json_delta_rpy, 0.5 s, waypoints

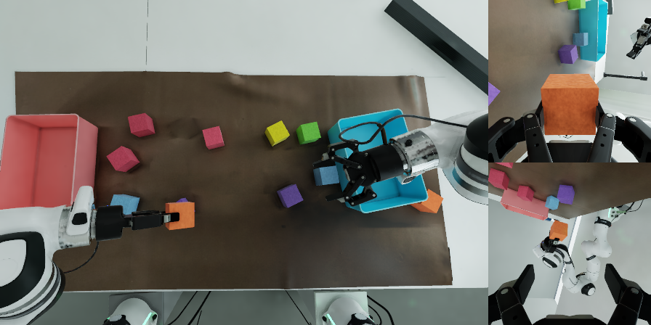R 495 -185 290, -31 89 -35, -88 -40 -24, 88. L 409 176 226, 5 -88 -46, 1 -46 89, 61. Camera 477 8 772, 13 -3 -99, 0 -100 3

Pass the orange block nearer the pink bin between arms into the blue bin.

{"right": {"position": {"x": -20.3, "y": 104.1, "z": -23.6}, "rotation": {"roll": 14.4, "pitch": 20.6, "yaw": -15.7}}, "left": {"position": {"x": 51.4, "y": -147.8, "z": 35.0}, "rotation": {"roll": -26.4, "pitch": -0.3, "yaw": 0.6}, "grip": 0.24}}
